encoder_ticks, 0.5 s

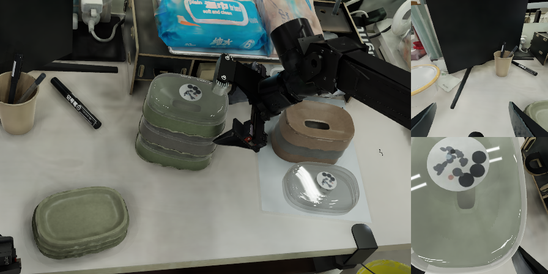R joints 16 119 98 -44 -28 -50, 448 -86 98, 19 54 -82, 95 -31 1, 87. L joints 1 2 1 -5 -6 2, 244 328 142, 98 13 -13, 12 -99 -4, 88. Camera -105 192 772, 59 -27 -76, -17 -96 21
2230,3404,3158,1546,1734,1483,87,2056,2066,2058,1993,1977,2074,88

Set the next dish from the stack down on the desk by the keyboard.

2242,3418,3182,1537,1734,1482,74,2056,2066,2058,1993,1977,2074,88
